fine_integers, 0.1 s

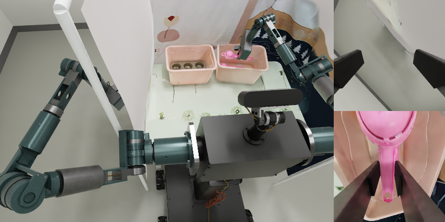R 677 -232 196, 18 0 -98, 95 -28 17, 22. L 258 488 413, 29 0 -96, -67 -71 -21, 80. Camera -241 294 1157, 50 -4 -87, -7 -100 0
67682,-23196,19586,24176,18198,2190,2204,25796,48770,41296,-27726,11402,-4168,8000

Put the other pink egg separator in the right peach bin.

69684,-26125,11971,23745,19009,2040,0,25791,48768,41290,-27723,11421,-4143,8000
